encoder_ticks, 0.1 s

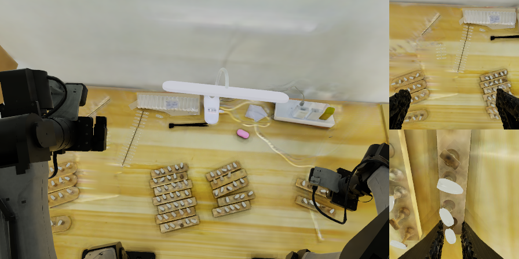R joints -34 94 52 -48 0 -105, 217 -376 22, 0 1 -100, 94 -34 0, 20. L joints 13 78 98 -85 6 11, 273 281 292, 43 0 -90, 2 -100 0, 94. Camera 52 34 854, 39 1 -92, 5 -100 1
1660,3119,2644,1500,2044,854,20,2197,2936,3165,1080,2112,2171,94

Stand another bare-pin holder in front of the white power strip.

1662,3128,2636,1513,2044,856,10,2197,2936,3165,1080,2112,2171,94
